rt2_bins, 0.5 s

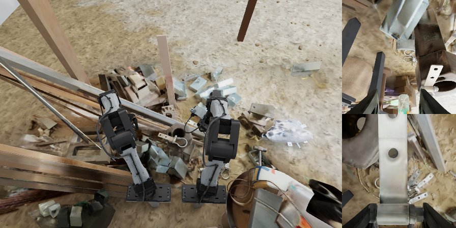R 330 -142 419, 9 18 -98, 81 -58 -3, 48. L 281 223 442, -17 -40 -90, 93 -36 -2, 40. Camera -170 -1 1298, 55 3 -83, 3 -100 -2

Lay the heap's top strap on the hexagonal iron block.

0 136 173 126 127 128 152 246 128 128 128 128 127 128 150
